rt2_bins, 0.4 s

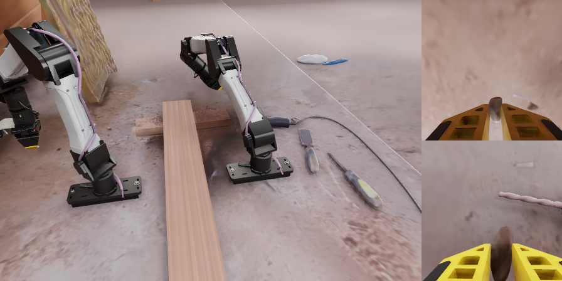R 510 -217 67, 15 -65 -74, -98 -20 -2, 17. L 197 455 71, -1 4 -100, 99 15 0, 9. Camera -666 57 632, 80 -16 -58, -20 -98 0

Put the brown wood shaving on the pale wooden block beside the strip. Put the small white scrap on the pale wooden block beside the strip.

0 106 134 126 127 131 169 219 141 93 130 128 129 94 240
